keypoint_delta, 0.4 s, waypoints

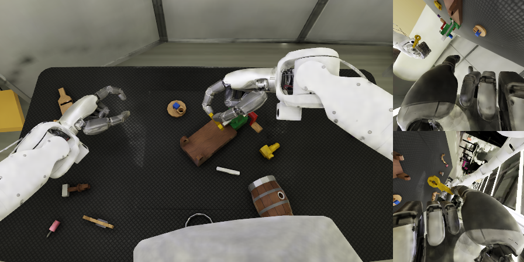R 33 526 283, -65 51 -56, 42 -36 -83, 6, tips -35 -90 192, -34 -101 193, -18 -77 99, 1 -78 93, 19 -85 82. L -196 638 371, 82 49 28, -31 -2 95, 38, tips -49 75 198, -47 121 199, -21 74 101, -1 77 95, 18 83 84. Camera 786, 0 91 42, 100 0 0

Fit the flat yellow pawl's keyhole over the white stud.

R502557479468492562454502567t500500500i500499500 L500499500498501505501501496t500500500i500500500l500500500
